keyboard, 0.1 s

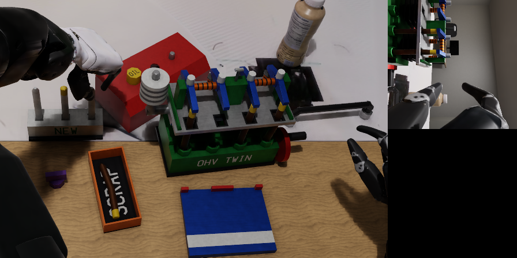R 340 553 447, -63 0 78, 0 -100 0, 26, tips -1 92 171, -1 139 178, -14 100 120, -32 100 119, -50 103 119. L -59 622 538, -1 100 0, 58 0 82, 23, tips -1 101 164, -4 142 174, 7 102 116, 26 106 115, 44 111 111. Camera 759, 13 78 61, 99 -16 0

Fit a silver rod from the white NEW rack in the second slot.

R> x1 L> a2 f1 w3 q1 z6
